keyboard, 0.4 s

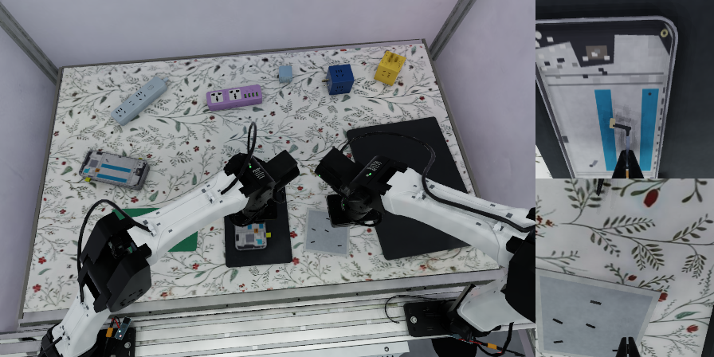R 176 744 186, -1 100 -1, 99 1 12, 2. L -36 763 194, -1 100 -2, 100 2 5, 2. Camera 790, 0 93 36, 100 0 0

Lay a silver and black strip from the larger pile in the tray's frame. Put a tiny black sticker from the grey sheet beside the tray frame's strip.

R> s1 x1 L> x2
